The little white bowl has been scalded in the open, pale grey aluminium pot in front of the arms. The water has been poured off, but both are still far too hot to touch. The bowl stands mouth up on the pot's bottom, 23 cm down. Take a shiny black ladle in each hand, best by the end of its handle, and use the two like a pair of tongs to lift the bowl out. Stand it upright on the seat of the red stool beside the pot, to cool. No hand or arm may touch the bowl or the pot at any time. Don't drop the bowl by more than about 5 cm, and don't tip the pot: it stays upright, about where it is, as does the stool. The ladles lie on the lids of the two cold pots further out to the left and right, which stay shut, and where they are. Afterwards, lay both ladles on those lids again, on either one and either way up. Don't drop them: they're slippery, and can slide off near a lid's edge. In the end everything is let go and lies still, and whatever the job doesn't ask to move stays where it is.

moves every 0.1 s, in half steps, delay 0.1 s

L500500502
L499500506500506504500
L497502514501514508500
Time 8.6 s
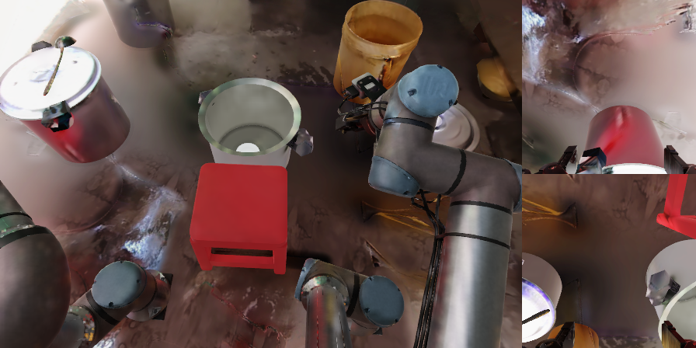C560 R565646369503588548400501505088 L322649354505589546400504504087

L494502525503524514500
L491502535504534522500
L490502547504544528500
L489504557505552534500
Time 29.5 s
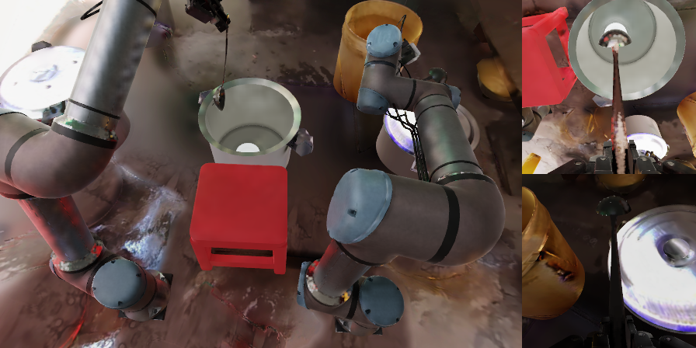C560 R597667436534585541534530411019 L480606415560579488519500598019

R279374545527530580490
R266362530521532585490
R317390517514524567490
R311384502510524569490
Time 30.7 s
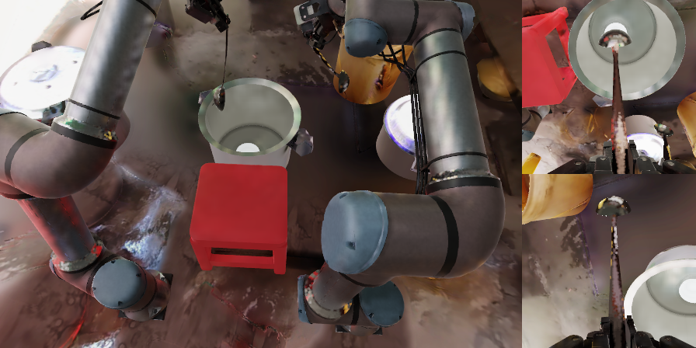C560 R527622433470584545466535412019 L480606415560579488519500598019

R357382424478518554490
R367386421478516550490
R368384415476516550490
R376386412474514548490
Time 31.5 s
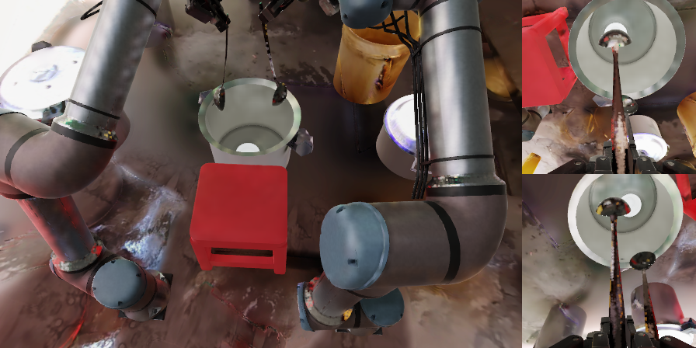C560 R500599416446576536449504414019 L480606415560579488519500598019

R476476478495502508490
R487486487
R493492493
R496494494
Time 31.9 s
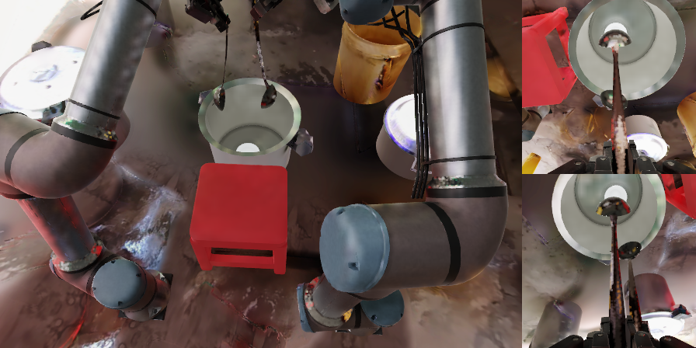C560 R497596414444575534448500415019 L480606415560579488519500598019

R498496496
R498496496
hold
hold
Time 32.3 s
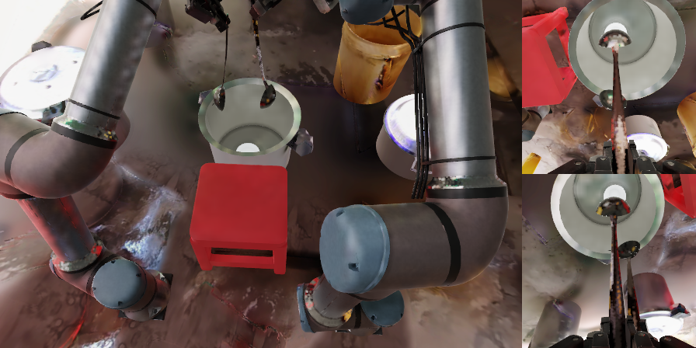C560 R497596413443575534448500415019 L480606415560579488519501598019

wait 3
R500514502500494500490 L500512500
R502526502500488500490 L500522502
R502536502500482502490 L500532502
R504546504500478502490 L500538502
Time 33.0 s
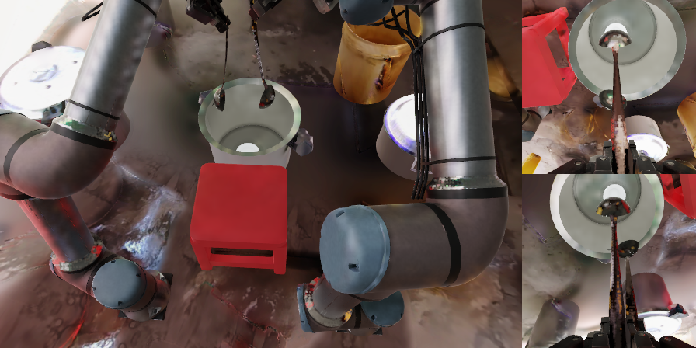C560 R497597413442575533451500413019 L480607415560579488519501598019

R502538504500482502490 L500532502
R502540504500480500490 L500534502
R502542504500480500490 L500534502
R502548504500476500490 L500538502
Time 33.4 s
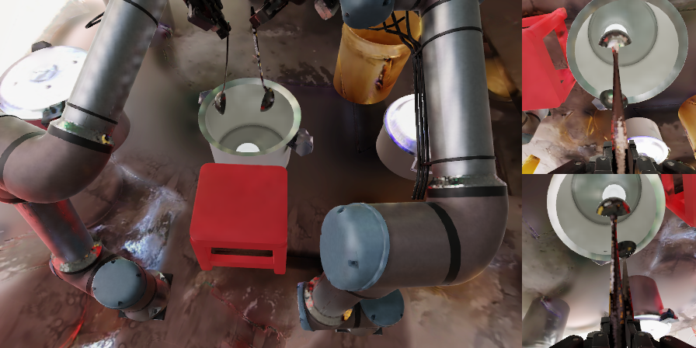C560 R497602413439574527459500409019 L480612415560579488519501598019

R502552504500476500490 L500542502500500498490
R502542504500480500490 L500534502
R502544504500480502490 L500534502
R502544504500480502490 L502534500
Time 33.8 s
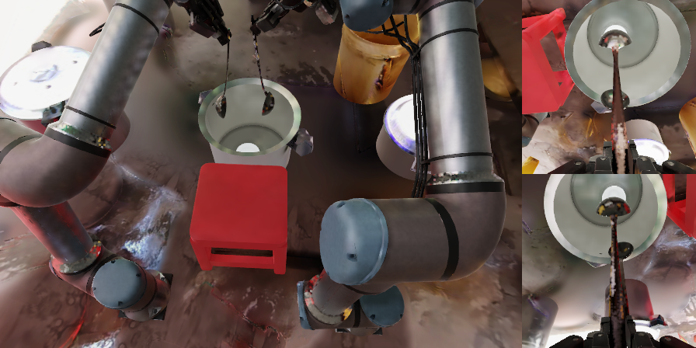C560 R497607413437574522468501405019 L480616415560579488519501598019

R502548504500478502490 L502538502
R502552504498478500490 L502542502
R502542504498482500490 L500532502
R502544504498486500490 L500534500
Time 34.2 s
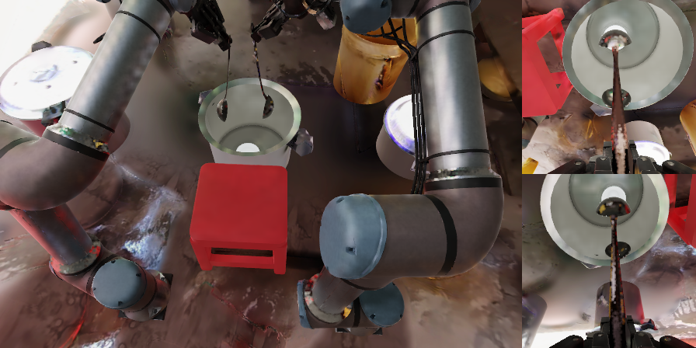C560 R497611413435574517476501403019 L480620415560579488519501598019

R502544504500488500490 L500534500
R502548504500490500490 L500538500
R502552504500490500490 L500540500
R502542504500492500490 L500532500
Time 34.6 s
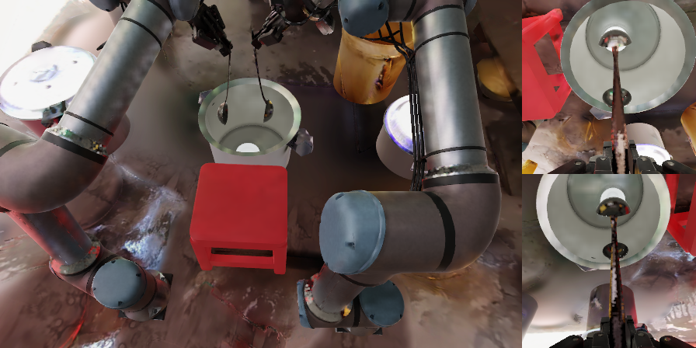C560 R497616413434574514481501402019 L480625416560579488519501598019

R502544504 L500534500
R502544504 L500534500
R502548504 L502538500
R502550502 L502540500
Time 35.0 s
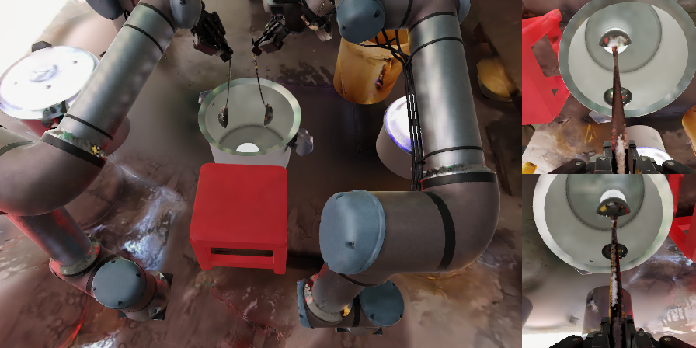C560 R497621413434574512483500401019 L480629416560579488519501598019

R502540500 L502534500
R502542500 L500534500
R502542502 L500536500
R502546502 L500538500
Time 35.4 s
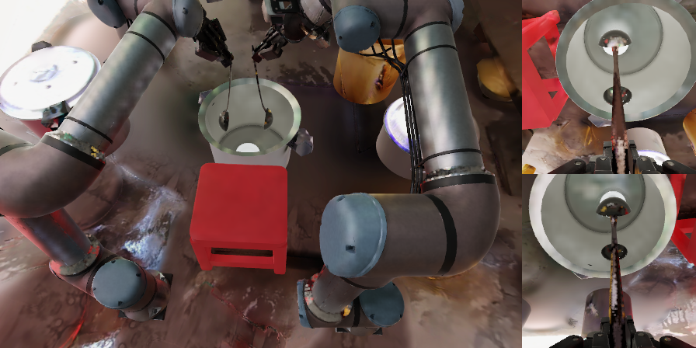C560 R497626413434574512483500401019 L480633416560579488519501598019

R504548502 L500542500
R504540502 L500534500
R504540502 L500534500
R502542502 L500534500
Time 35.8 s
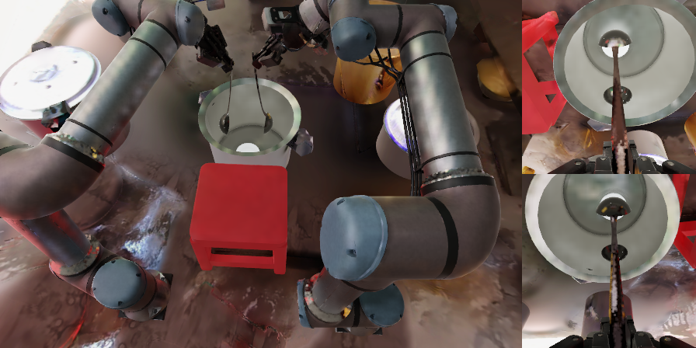C560 R497632413434574512483500401019 L480638416560579488519501598019

R502546502 L500538500
R502550500 L502540500
R502540500 L502534500
R502542500 L502534498
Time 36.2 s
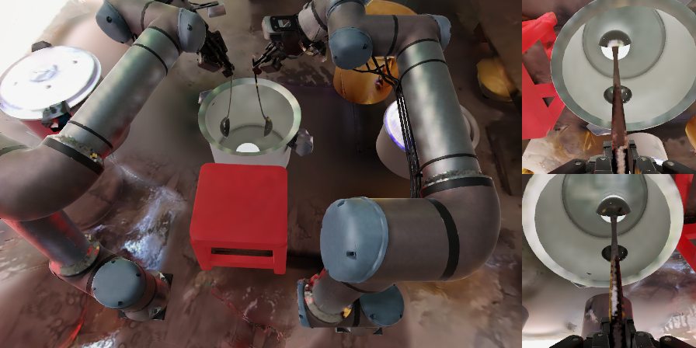C560 R497637413434574512483500401019 L480642416560579488519501598019

R502542500 L500536498
R502546502 L500538498
R502548502 L500540498
R502540502 L502534500
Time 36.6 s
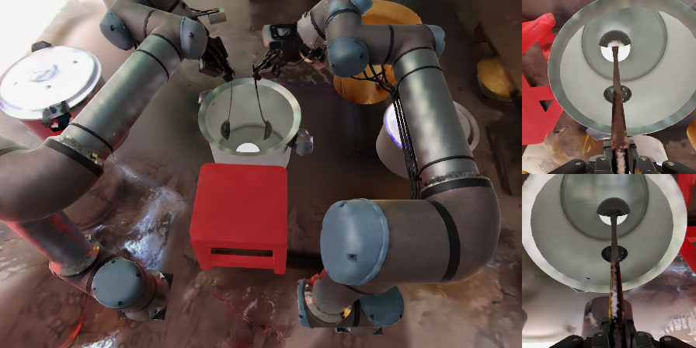C560 R497642413434574512483500401019 L480647416560579488519501598019

R502540500 L502534500
R502542500 L502536500
R502546500 L502538500
R502550502 L502540500
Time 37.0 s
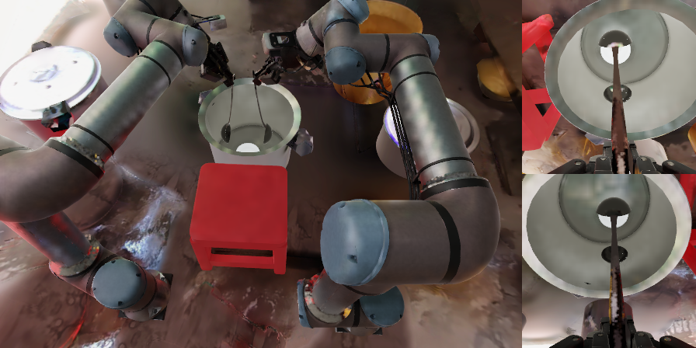C560 R497647413434574512483500401019 L480651416560579488519501598019

R502540502 L500534498
R502542502 L500534498
R502542500 L500536498
R502546500 L502538500
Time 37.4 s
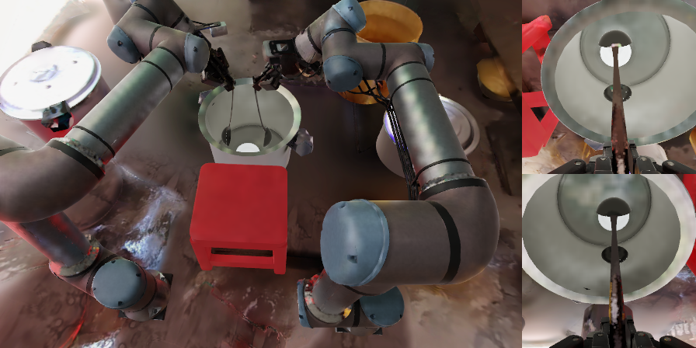C560 R497651413434574512483501401019 L480655416560579488519501598019

R502550500 L502540500
R502542502 L502534500
R502542502 L502536500
R502544502 L502538500
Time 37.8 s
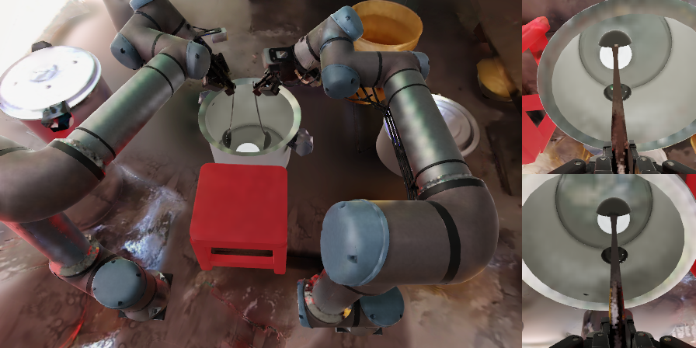C560 R497656413434574512483501401019 L480659416560579488519500598019

R502548502 L502540500
R502552502 L502544500
R502544502 L502538500
R502544502 L500538500
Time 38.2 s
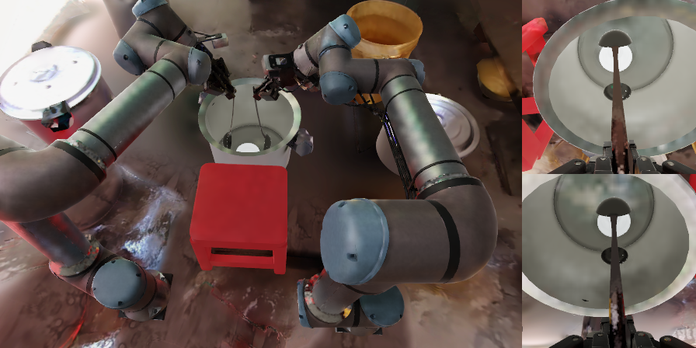C560 R497661413434574512483501401019 L480663416560579488519500598019

R502544502 L502538500
R502546502 L502538500
R502546502 L502538500
R502544502 L502536500
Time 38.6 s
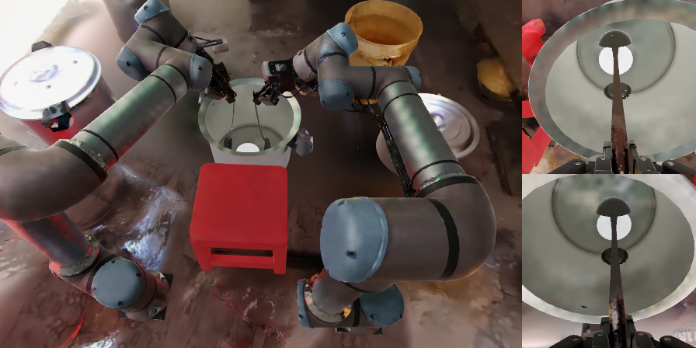C560 R497666413434574512483501401019 L480668416560579488519500598019

R502534502 L502530500
R502532502 L502528500
R502530502 L502526500
R502530500 L500524500
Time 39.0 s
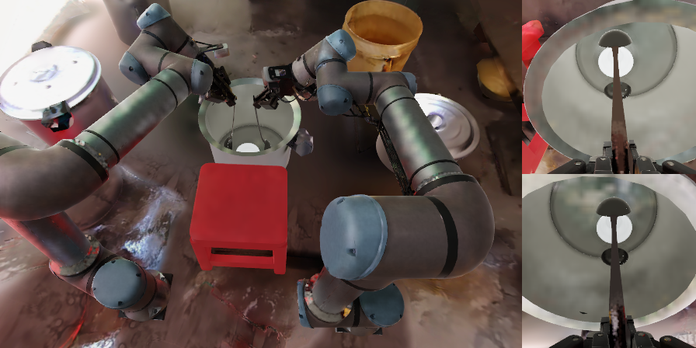C560 R497669413434574512483501401019 L480671416560579488519500598019

R502528500 L500522500
R502528500 L500522500
R502526502 L502520500
R502524502 L502520500
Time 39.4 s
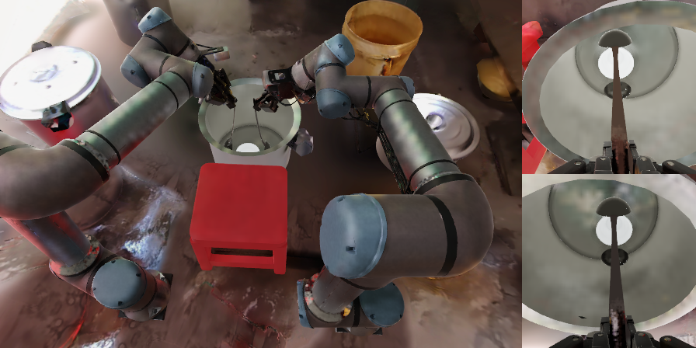C560 R497672413434574512483501401019 L480673416560579488519500598019

R502522502 L502518500
R502520502 L502516500
R502516502 L502514500
R502516502 L502512500
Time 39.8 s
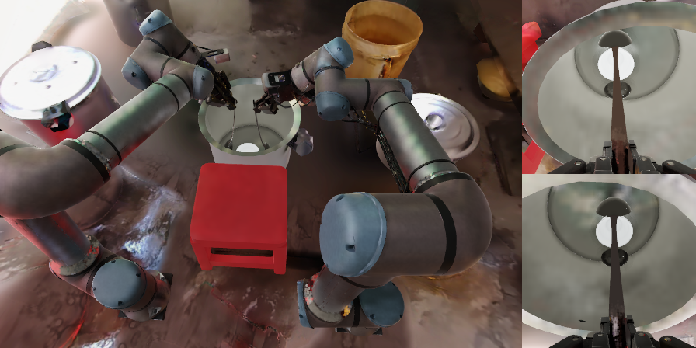C560 R497674413434574512483501401019 L480674416560579488519500598019

R502516500 L500512500
R502514500 L500512500
R502514500 L500512500
R502514502 L502512500
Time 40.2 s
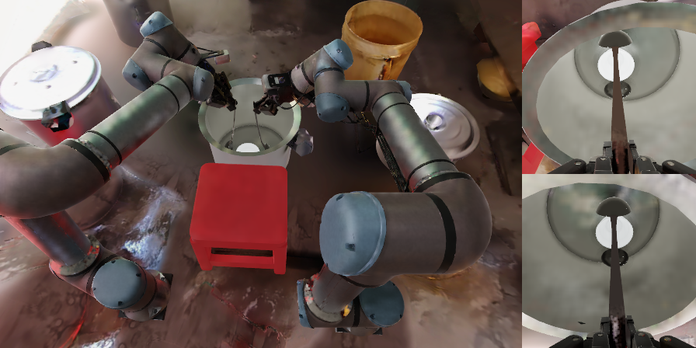C560 R497675413434574512483501401019 L480675416560579488519500598019

R502514502 L502512500
R502514502 L502510500
R502514502 L502510500
R502514500 L502510500
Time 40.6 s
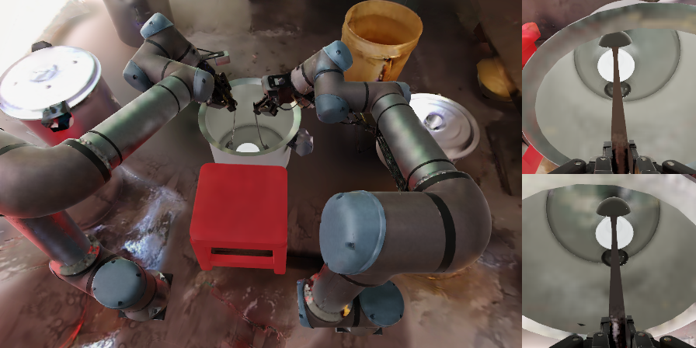C560 R497676413434574512483501401019 L480676416560579488519500598019

R502514500 L500510500
R502514500 L500512500
R502514502 L500512500
R502512502 L502510500
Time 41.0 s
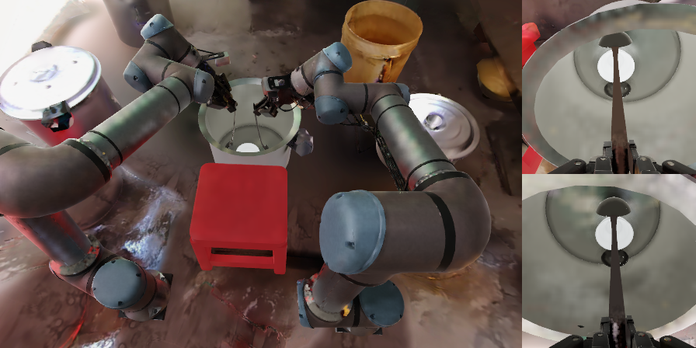C560 R497677413434574512483501401019 L480677416560579488519500598019

R502510502 L502508500
R502508502 L502506500
R502508500 L502506500
R502506500 L500504500
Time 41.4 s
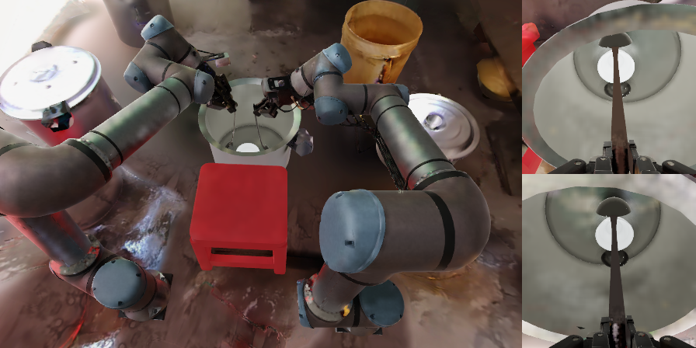C560 R497678413434574512483501401019 L480677416560579488519500598019

R502504500 L500504500
hold
hold
hold
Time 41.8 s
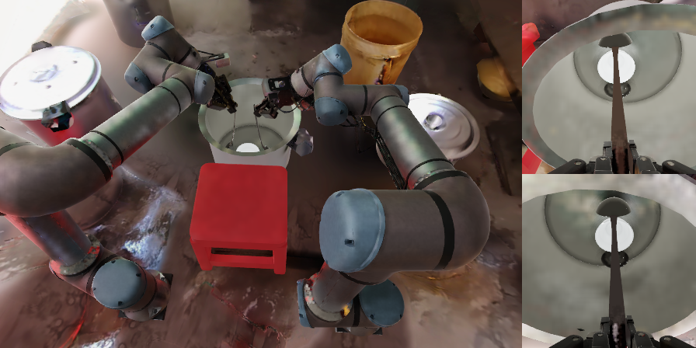C560 R497678413433574512483500401019 L480678416561579488519501598019

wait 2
R498498500501500506490 L502498500499500494490
R496498500501498510490 L502498500499500488490
R494498501501498514490 L504498500499500484490
R494498501502498518490 L504500500498500480490
R494498501502498518490 L504500500498500482490
R496500500501500516490 L504500500499500484490
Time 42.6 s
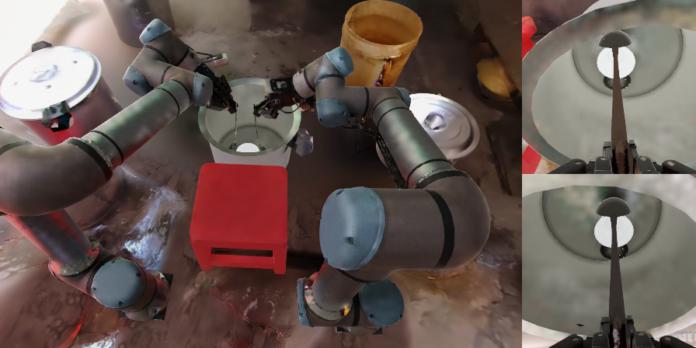C560 R497678413429569512484500401019 L480678416566574487519500598019

R496500500501500514490 L502500500499500486490
R498500500501500512490 L502500500499500488490
R498500500501500510490 L502500500499500488490
R498500500501500510490 L502500500499500490490
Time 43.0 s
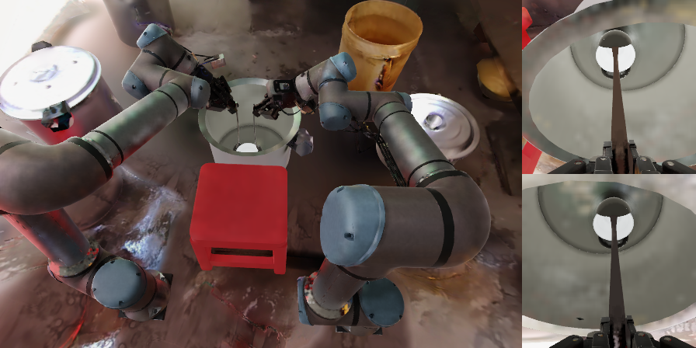C560 R496678413425565512484499401019 L481678415570570487519499598019

R498500500501500508490 L502498500499500492490
hold
R498492500 L500492500
R498486500 L500484500
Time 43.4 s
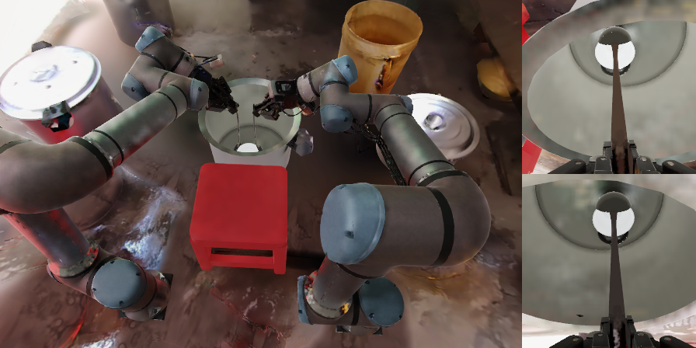C560 R496678413423563512484499401019 L481678415572568487519499598019

R500474500 L500474500
R500462500 L500462500
R500452500 L500452502
R500456500 L500454502
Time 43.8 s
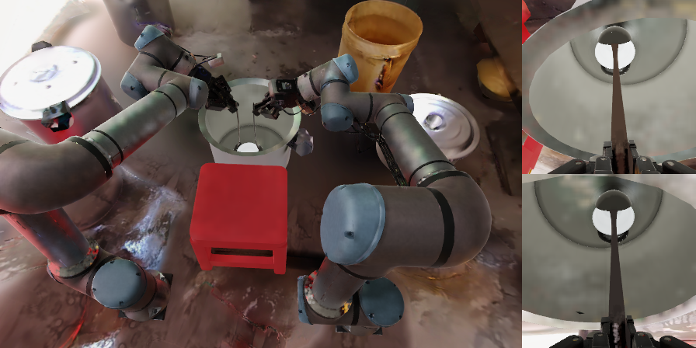C560 R496675413423563512484499401019 L481674415572568486519499598019

R500454500 L500452502
R500452500 L500452500
R500450500 L500448500
R500450500 L498450500
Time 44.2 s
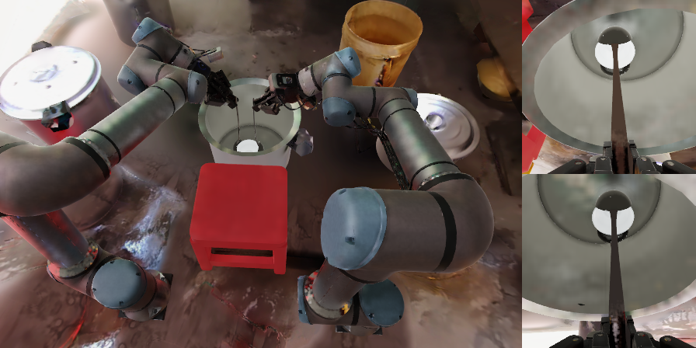C560 R496670413423562512484499401019 L481670416572568486519499598018

R500460500 L498460500
R500472500 L498470500
R500482500 L500480500
R500488500 L500486500
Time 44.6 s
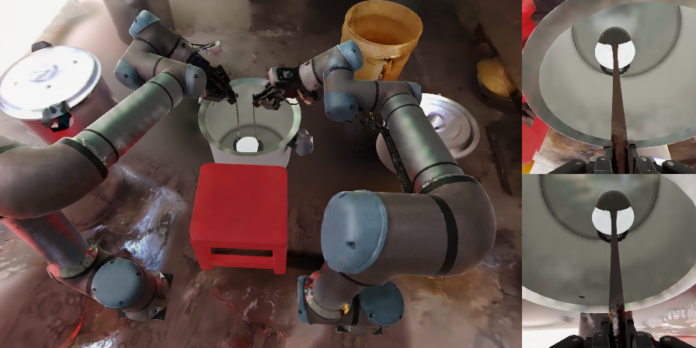C560 R496666413423562512484499401019 L481666416572568486519499598018

R500492500 L500490500
L500492500
L500494500
L500496500
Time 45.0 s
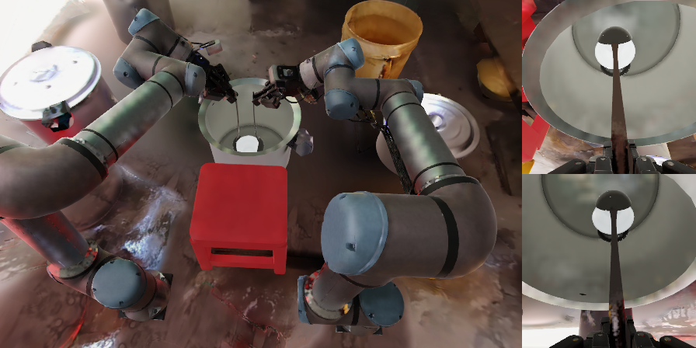C560 R496665413423562512484499401019 L481665416572568486519499598018

R500504500
R500504500
R500504500
hold
R500504500
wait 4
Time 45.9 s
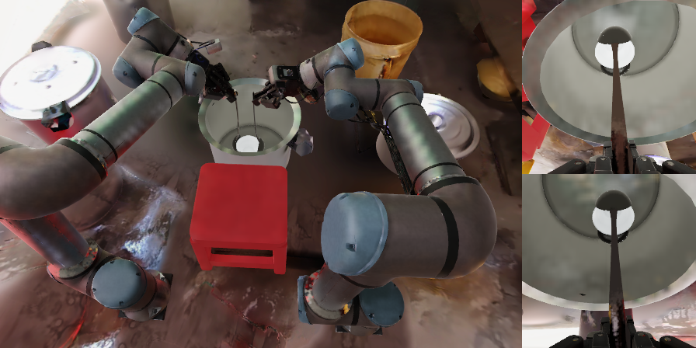C560 R496666413423563512484499401019 L481665416572568487519499598018

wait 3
R500488498 L500490498
R499476494 L499478494
R499464492 L499466492
R499452492 L499454492
R499458492 L499458492
R499456492 L499458492
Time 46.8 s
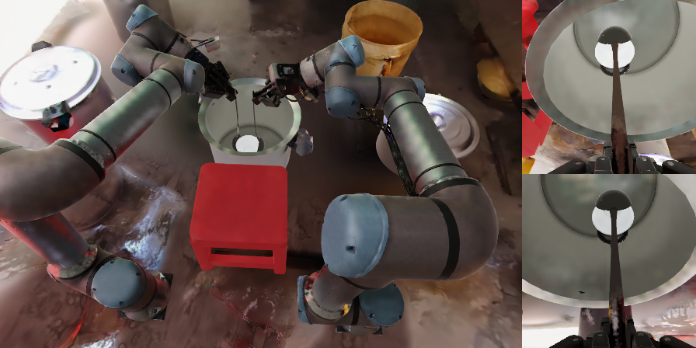C560 R496662413423563512484498401019 L481662415572568486519499598018

R499456492 L501456492
R499452492 L501452492
R499450490 L501450490
R499458492 L499458492
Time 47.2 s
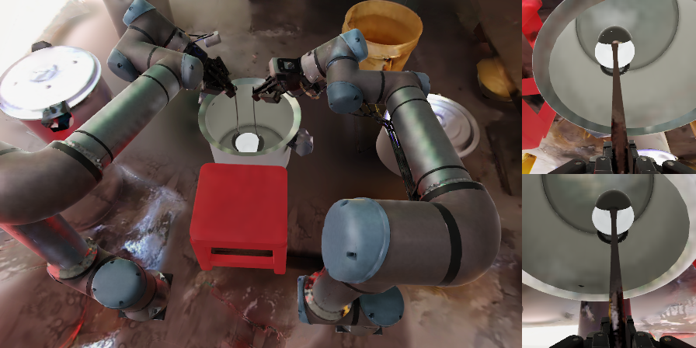C560 R496657412423563512484498401019 L481656414572568486519499598018

R499456492 L499458492
R499456492 L499456492
R499452490 L499452492
R499448490 L499450490
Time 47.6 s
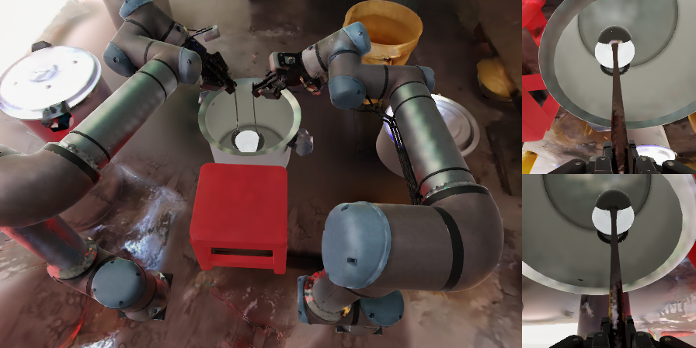C560 R496653411423563512484498401019 L481652413572568486519499598018

R499458492 L499458492
R499456492 L499458492
R501456492 L499456492
R501452490 L499452492
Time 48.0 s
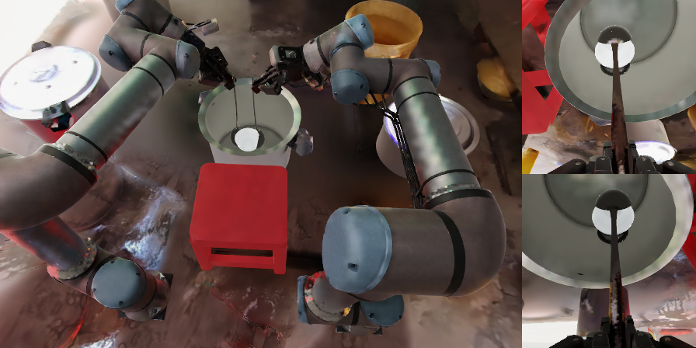C560 R496647410423563512484498401019 L481647412572568486519499598018

R501448490 L499450490
R499458492 L499458492
R499456492 L499458492
R501456492 L499456492
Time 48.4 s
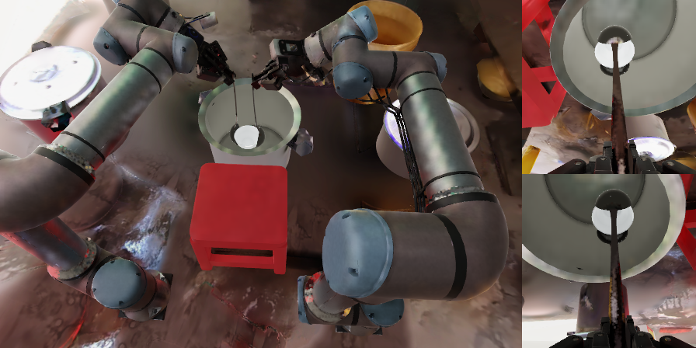C560 R496642409423563512484498401019 L481642411572568486519499598018

R501452490 L499452490
R501450490 L499450490
R501458492 L499458492
R501456492 L499458492
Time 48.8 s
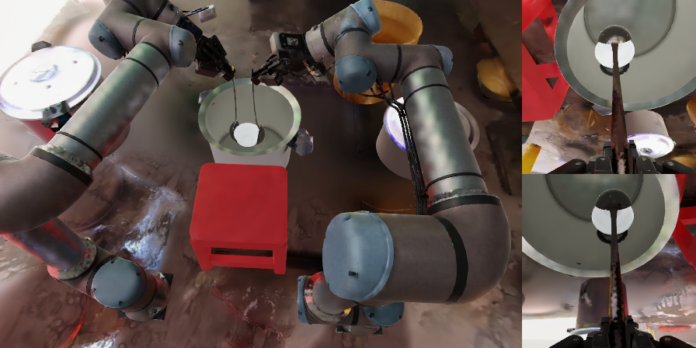C560 R496637408423563512484498401019 L481637410572568486519499598018

R501456492 L499456492
R501452492 L499454490
R501448490 L499450490
R499458492 L499458492
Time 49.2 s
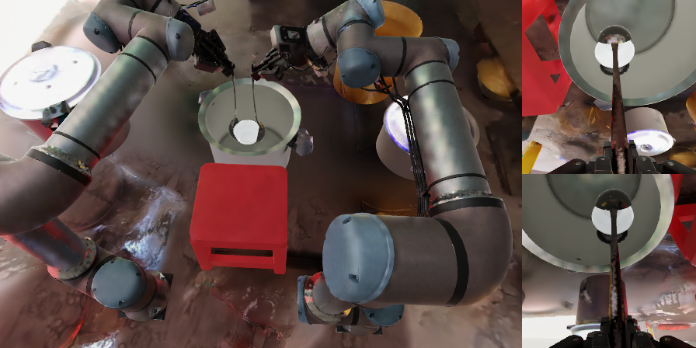C560 R496633407423563512484498401019 L481633409572568486519499598018

R499456492 L499458490
R499456492 L499456490
R499452490 L499454490
R501450490 L499450490
